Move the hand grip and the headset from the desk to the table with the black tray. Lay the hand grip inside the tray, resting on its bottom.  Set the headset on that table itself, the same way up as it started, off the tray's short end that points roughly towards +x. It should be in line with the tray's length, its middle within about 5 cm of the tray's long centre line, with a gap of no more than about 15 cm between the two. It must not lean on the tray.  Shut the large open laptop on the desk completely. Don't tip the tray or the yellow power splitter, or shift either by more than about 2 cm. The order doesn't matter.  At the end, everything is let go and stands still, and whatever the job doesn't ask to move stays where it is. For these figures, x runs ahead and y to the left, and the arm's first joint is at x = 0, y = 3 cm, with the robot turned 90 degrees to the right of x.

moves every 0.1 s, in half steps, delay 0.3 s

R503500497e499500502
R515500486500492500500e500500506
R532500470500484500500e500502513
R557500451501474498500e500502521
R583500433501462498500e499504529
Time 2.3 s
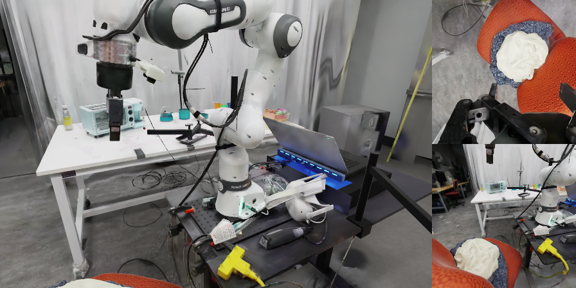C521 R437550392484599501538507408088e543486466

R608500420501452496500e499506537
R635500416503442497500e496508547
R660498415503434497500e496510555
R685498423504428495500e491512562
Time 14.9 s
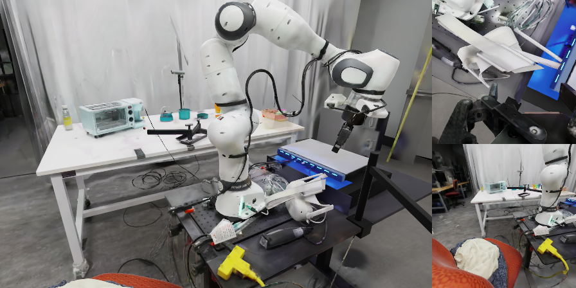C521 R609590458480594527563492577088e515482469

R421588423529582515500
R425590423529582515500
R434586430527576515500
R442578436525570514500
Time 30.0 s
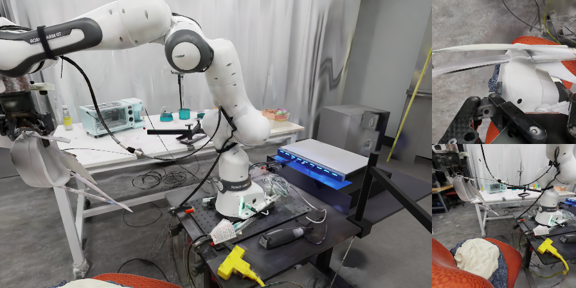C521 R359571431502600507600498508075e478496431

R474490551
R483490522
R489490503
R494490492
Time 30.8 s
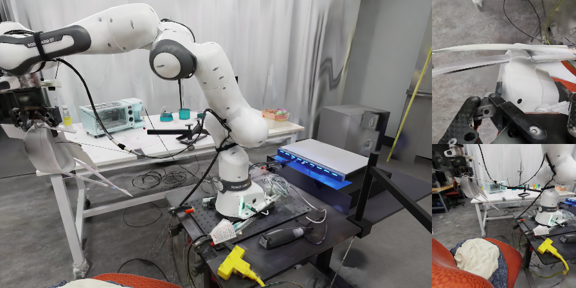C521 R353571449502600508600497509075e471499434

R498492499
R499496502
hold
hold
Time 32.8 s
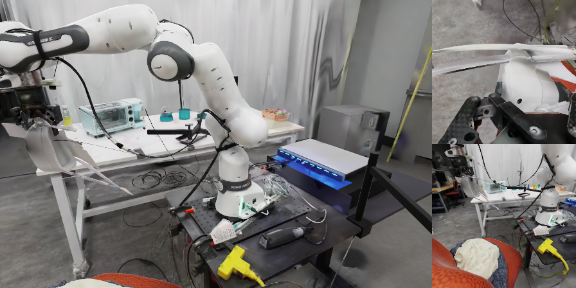C521 R352572456504600507600496508075e468501436

R475556704516496501490e457522579
R484558717517496499490e460524590
R494558730517494499490e463526600
R505560738515492498490e471528608
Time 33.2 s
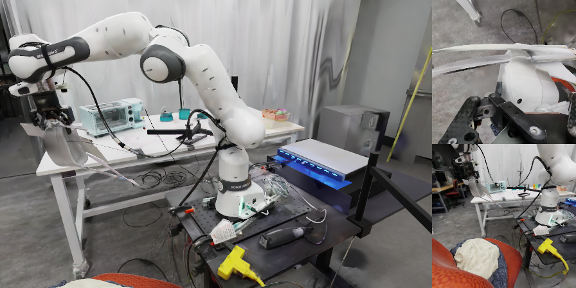C521 R350579478505599513600494508075e464503443

R517558746515492500490e479528617
R531556748513492500490e489528624
R543554748512490502490e501528628
R555550745510490503490e510528631
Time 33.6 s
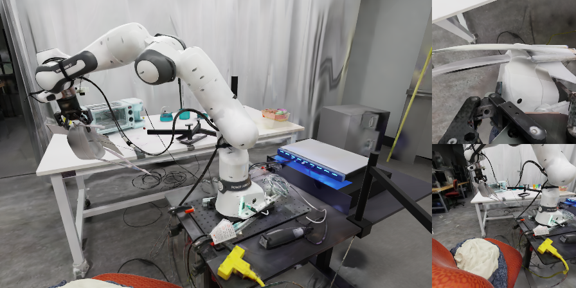C521 R353589519508598521599490508075e458507460

R565544739510490503490e523528630
R573538732509490505490e534528628
R581532721510490507490e544526624
R586524710510488509490e554524617
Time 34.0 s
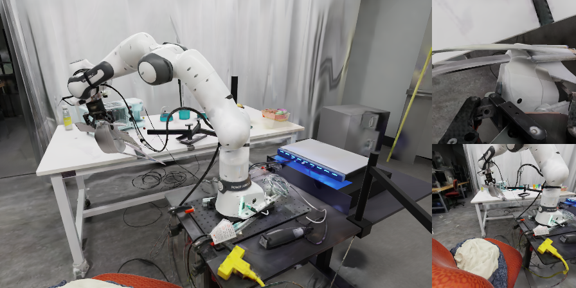C521 R365599558509596525599488509075e459512479

R590516697510488509490e563522609
R592508683512488510490e568520600
R591500668511490512490e572518591
R585492652513490512490e572516579
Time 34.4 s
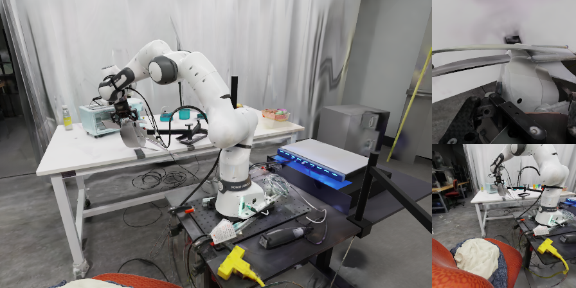C521 R383605594508596528599489510075e466515497

R579486633513490512490e571514568
R567482615513490512490e567512556
R552480596511490512490e557510545
R535478576511490512490e548508536
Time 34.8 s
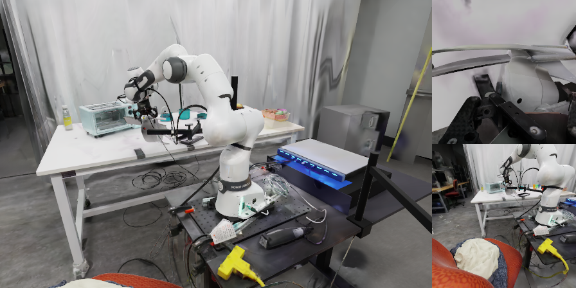C521 R404607620505595531599491510075e476518511

R517478555512490510490e537506524
R494478534510490509490e524504516
R473480513508490507490e511500505
R460480502506490506490
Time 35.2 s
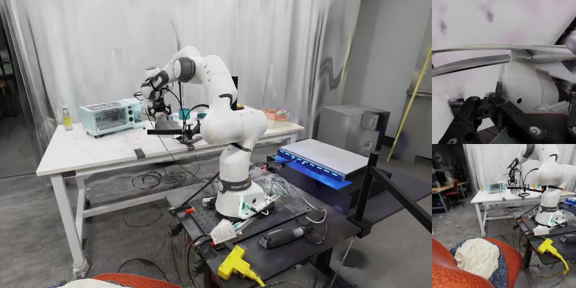C521 R418606635502594534599494510075e484520517

R453480496507492504490
R453482496507492504490
R459482496507492504490
R461482497507492504490
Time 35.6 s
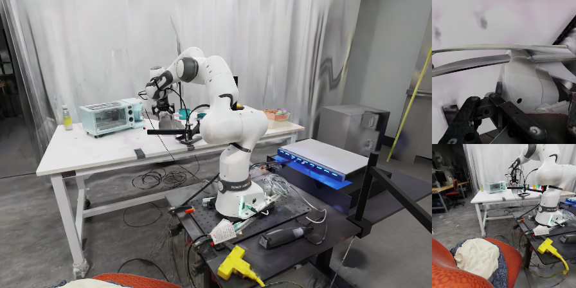C521 R420606637501594534599495511075e487520519

R467484498507494504490
R477488499505496504490
R492494500
hold
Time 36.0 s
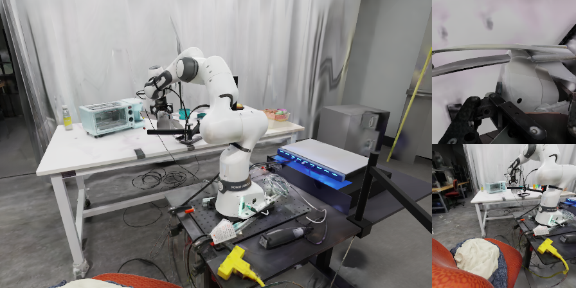C521 R416604636499593536599496514075e486520519

R504500499
R504502499
R505502497
R501502496
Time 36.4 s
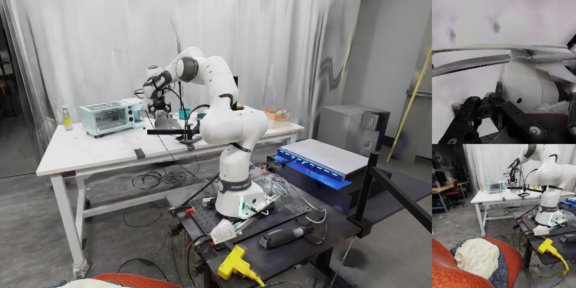C521 R415603637498593537599496515075e486520519

R501502496
R499502496
R501502496
hold
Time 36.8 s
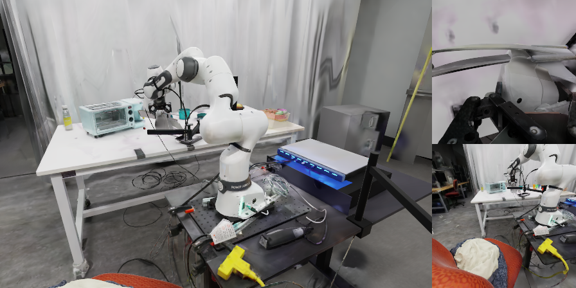C521 R415603637498593537599496514075e486520519

hold
hold
R502496499
R502496499
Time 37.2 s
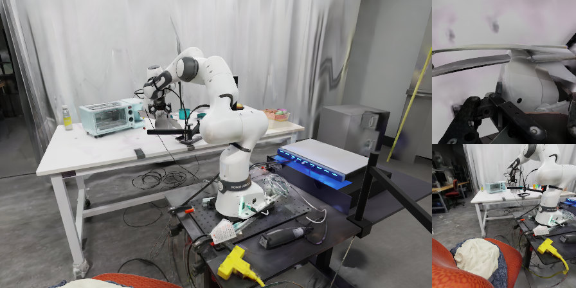C521 R415604636498593537599497514075e486520519

R501496498
R501496498
R501496498
R501496498
R501504498
R501510498
R501516498
R501520498
R502522501
R501522502
R501522504
R501524504
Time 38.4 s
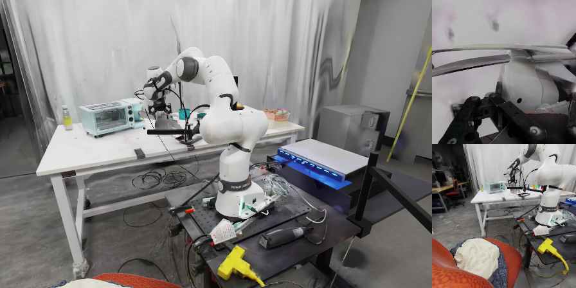C521 R415605636498593537599496514075e486520519

R498524506
R498528508
R498528508
R499530510
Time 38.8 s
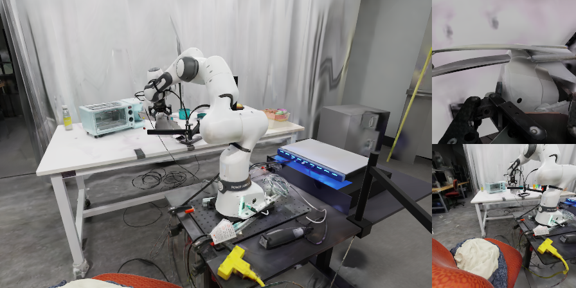C521 R415607635498593537599496514075e487520519

R499530510
R498532512
R498530512
R498528512
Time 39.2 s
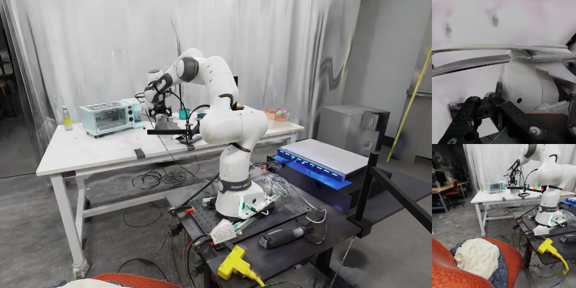C521 R415610635498593537599496515075e487521519

R498528512
R498524512
R500522513
R500522513
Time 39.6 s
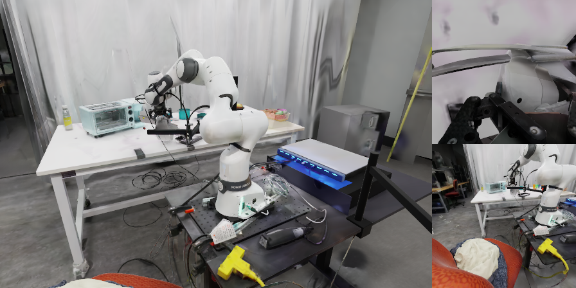C521 R415612635498593536599497515075e487522519

R500522513
R498522512
R498522512
R498522512
